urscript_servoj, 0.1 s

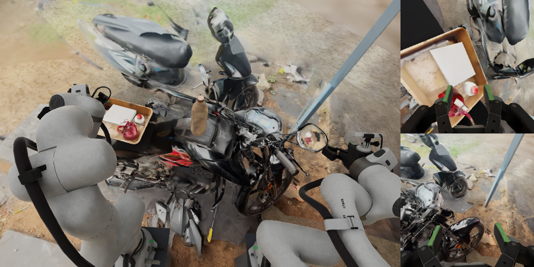R joints -9 -70 -37 -173 -4 159 -38, 354 -495 1199, 85 0 -53, 3 -100 4, 91. L joints 68 2 -46 -132 -53 161 15, 587 531 1065, 62 -5 -78, 64 -54 55, 59. Camera -120 23 1950, 54 2 -84, 6 -100 2
servoj([-0.1495, -1.2149, -0.6530, -3.0173, -0.0680, 2.7687, -0.6593]) # right
rq_move(0) # right
servoj([1.1905, 0.0349, -0.7998, -2.2957, -0.9267, 2.8053, 0.2659]) # left
rq_move(90) # left

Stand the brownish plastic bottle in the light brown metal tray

servoj([1.1892, 0.0173, -0.8021, -2.3037, -0.9314, 2.7989, 0.2738]) # left
rq_move(82) # left
